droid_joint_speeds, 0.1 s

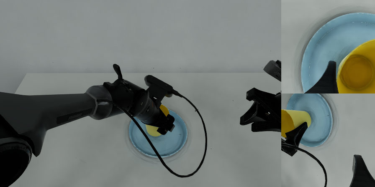R joints 5 78 -56 24 60 12, 272 -203 180, 22 37 -90, -27 -86 -42, 25. L joints -39 111 -73 -4 26 3, 362 2 70, 38 -31 -87, -64 -77 -1, 70. Camera 2 43 562, 69 1 -73, 1 -100 -1

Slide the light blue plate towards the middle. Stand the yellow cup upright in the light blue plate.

[0.00, 0.00, 0.00, 0.00, 0.00, 0.00, 0.74, -0.01, 0.02, -0.02, 0.00, 0.00, 0.00, 0.70]
